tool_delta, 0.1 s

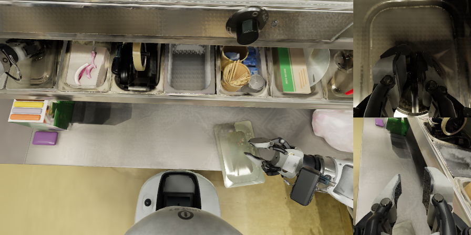R 188 451 37, -94 10 33, 27 -40 88, 28. L -465 492 386, 8 60 79, 100 -6 -5, 9. Camera 762, 0 97 26, 100 0 0

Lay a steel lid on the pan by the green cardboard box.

R500500500500500500499 L495495498500499500491
